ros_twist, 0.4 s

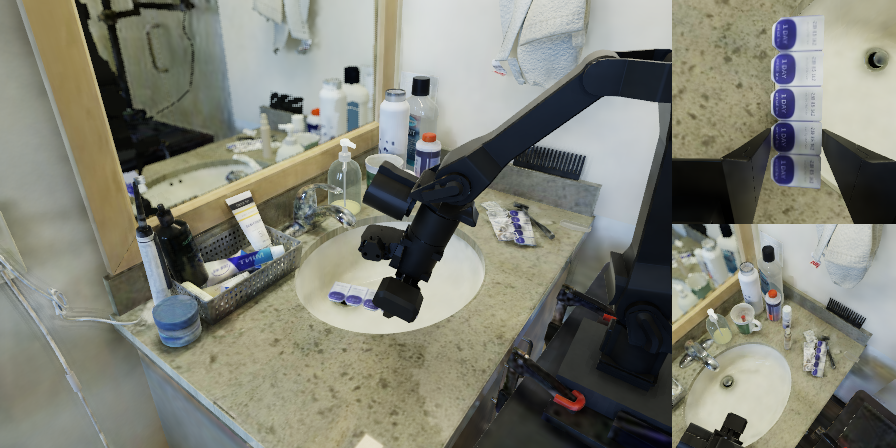R 313 93 56, 30 11 -95, 31 -95 -1, 41. Camera 37 577 524, 54 -67 -51, -78 -62 -1

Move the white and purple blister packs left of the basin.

twist: {linear: {x: -0.166, y: 0.242, z: -0.019}, angular: {x: 0.07, y: -0.08, z: 1.46}}
gripper: {position: 0.030}
